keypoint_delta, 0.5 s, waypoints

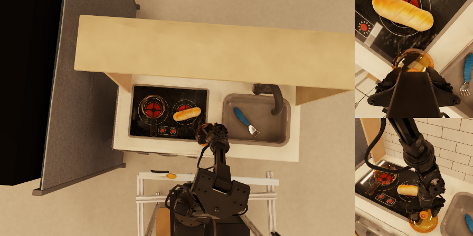R 101 878 16, -8 99 6, 81 3 58, 46. Camera 914, -1 100 8, 100 1 0

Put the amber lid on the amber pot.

R500505499524500519470499481
